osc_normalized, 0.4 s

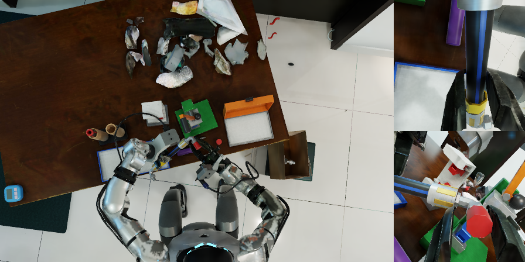R 328 9 133, 70 71 8, 54 -59 60, 32. L 287 104 85, -16 -52 -84, -84 -38 39, 17. Camera 261 5 1189, 10 -1 -99, -5 -100 0

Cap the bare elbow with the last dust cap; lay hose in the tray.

[-0.012, -0.077, -0.019, -0.462, -0.017, 0.312, 0.16, 0.003, -0.003, -0.002, 0.001, 0.001, 0.005, 1.00]
